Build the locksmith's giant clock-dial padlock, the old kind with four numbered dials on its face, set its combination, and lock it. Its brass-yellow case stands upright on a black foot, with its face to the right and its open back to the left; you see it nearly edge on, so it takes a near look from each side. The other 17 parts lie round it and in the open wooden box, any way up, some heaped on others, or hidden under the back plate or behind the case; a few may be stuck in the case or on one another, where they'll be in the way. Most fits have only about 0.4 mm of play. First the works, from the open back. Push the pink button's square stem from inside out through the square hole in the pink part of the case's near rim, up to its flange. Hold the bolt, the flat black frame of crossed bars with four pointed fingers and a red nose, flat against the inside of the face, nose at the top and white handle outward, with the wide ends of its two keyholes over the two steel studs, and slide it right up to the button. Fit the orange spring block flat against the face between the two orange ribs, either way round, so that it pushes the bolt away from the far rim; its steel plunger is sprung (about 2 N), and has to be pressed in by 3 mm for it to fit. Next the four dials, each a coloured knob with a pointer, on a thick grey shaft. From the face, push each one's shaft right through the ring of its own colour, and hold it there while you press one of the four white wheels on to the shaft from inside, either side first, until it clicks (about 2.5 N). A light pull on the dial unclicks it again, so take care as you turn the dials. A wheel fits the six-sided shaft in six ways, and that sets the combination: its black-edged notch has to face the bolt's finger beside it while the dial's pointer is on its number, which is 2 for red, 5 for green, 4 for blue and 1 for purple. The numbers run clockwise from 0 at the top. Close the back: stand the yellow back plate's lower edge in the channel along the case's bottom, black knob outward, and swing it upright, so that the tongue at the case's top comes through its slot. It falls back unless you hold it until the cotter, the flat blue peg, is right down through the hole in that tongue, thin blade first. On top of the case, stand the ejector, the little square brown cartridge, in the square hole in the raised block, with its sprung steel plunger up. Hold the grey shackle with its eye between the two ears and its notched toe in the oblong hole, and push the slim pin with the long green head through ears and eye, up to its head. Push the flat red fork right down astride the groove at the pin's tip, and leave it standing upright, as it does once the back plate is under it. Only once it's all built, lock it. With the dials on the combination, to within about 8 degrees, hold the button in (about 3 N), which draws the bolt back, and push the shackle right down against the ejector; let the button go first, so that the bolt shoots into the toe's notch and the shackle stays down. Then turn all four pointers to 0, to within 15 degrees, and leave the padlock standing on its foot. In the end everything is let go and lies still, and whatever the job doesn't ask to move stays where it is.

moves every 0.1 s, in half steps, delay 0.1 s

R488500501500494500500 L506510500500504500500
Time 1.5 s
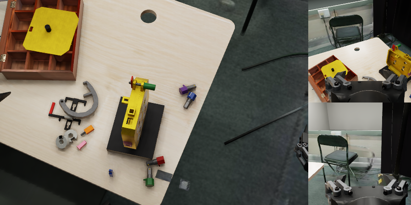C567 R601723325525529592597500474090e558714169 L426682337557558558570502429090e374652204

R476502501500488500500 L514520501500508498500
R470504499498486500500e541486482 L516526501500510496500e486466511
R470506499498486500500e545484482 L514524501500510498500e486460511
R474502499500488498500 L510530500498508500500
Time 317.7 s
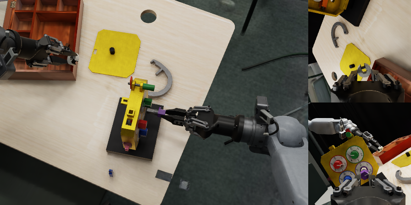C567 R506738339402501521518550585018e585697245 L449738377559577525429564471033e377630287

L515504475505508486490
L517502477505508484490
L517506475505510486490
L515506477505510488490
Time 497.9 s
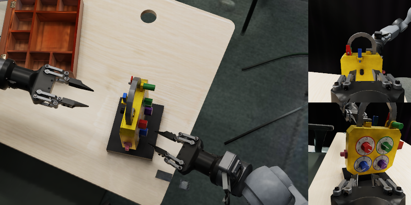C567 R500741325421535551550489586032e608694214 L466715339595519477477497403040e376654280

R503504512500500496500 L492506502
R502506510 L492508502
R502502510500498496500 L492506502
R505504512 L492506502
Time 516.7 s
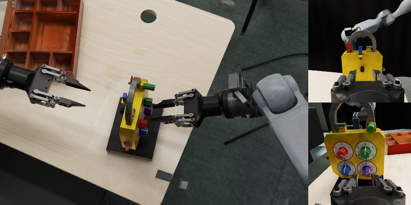C567 R500739340408540503507508599032e593680257 L464717340595520477477497403040e376656280

R490500504
R492500502
R494500504
R494500502
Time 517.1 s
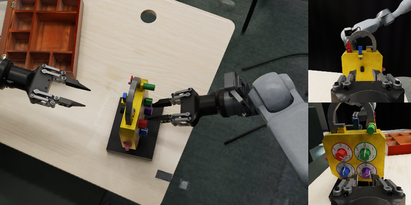C567 R498739340408540503506508599032e592680258 L464717340595520477477497403040e376656280

R496500502
R500496502e504486508
R500492500e508482508
R502490500
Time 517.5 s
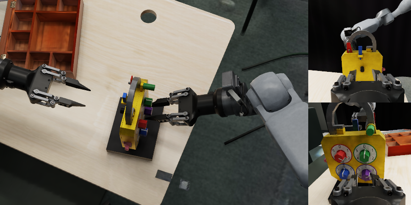C567 R497738340408540503507508599032e592679258 L464717340595520477477497403040e376656280

R502488500
R502486498
R502484496
R502486496
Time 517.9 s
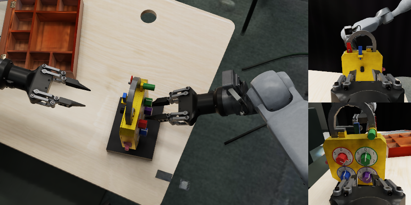C567 R497736339408540503507508599032e594677258 L464717340595520477477497403040e376656280

R502488494
R500490494
R500492494
R500494492
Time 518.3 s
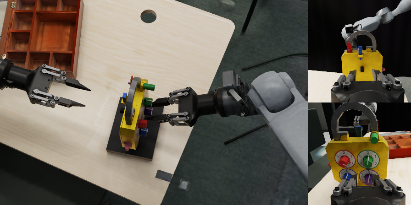C567 R496735339408540503507508599032e596676257 L464717340595520477477497403040e376656280

R502496492
R502498496e506490502
Re502490504
hold
